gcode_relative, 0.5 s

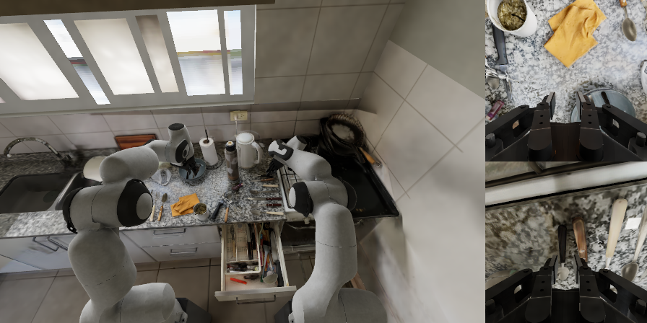R 741 -183 253, 3 47 -88, -100 9 1, 22. L 637 266 389, 0 0 -100, 34 94 0, 29. Camera -67 -49 1268, 67 3 -75, 1 -100 -3

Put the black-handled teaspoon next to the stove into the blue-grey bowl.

T1 G91 G1 X0.3 Y5.4 Z-11.6 A-0.3 B0.1 C-0.2 S22.0
T2 G91 G1 X0.0 Y0.0 Z0.0 A0.0 B0.0 C0.0 S29.3
